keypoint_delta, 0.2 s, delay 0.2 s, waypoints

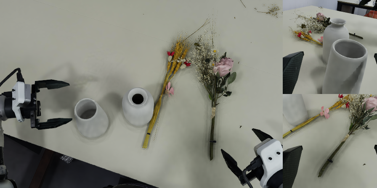R 219 778 133, -48 45 75, 85 3 53, 82. L -172 774 227, 99 8 14, 15 -7 -99, 82. Camera 926, 0 95 30, 100 0 0

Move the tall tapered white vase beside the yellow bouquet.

L485517473503499515493489513
